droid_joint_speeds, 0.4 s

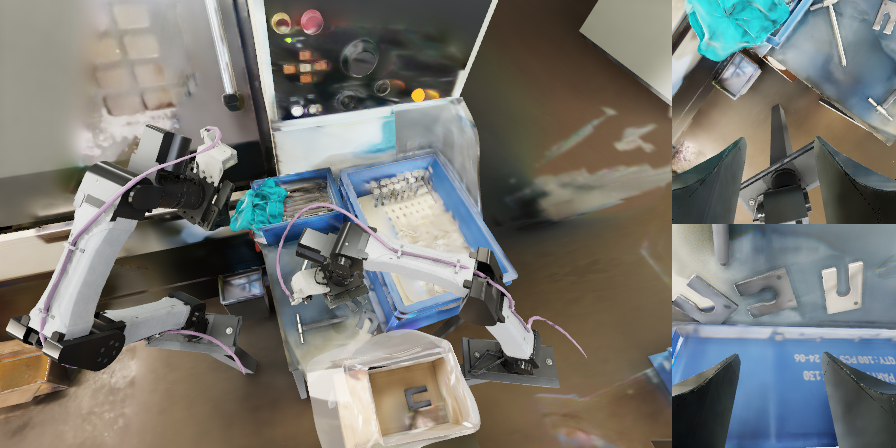R joints 75 131 122 -77 -3 -43, 126 19 208, -3 9 -100, 88 47 1, 61. L joints -19 63 87 -81 10 8, 185 311 401, 46 -34 -82, -51 -86 6, 51. Camera -164 41 1043, 48 3 -88, 9 -100 2

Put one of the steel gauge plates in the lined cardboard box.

[-0.24, 0.30, 0.31, -0.02, -0.16, -0.50, 0.29, 0.00, 0.00, 0.00, 0.00, 0.00, 0.00, 0.42]
